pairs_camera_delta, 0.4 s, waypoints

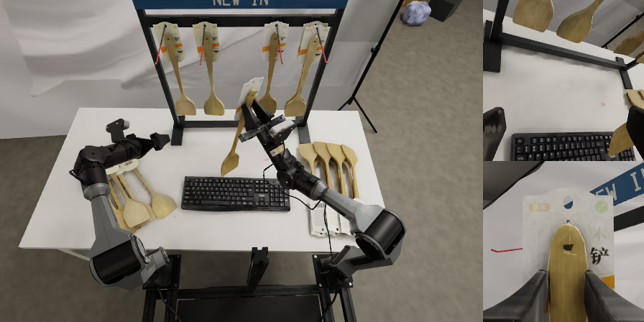R 26 -153 730, -50 -86 2, 73 -41 54, 27. L -278 -60 836, 44 -28 85, 86 -17 -49, 99. Camera 1016, 0 -51 -86

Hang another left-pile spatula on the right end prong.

R: position x=+49 y=-21 z=+6 rotation rx=+2.6 ry=+22.8 rz=+17.9 grip=-27 | L: position x=-134 y=+8 z=+59 rotation rx=-16.0 ry=-19.3 rz=-7.3 grip=+1
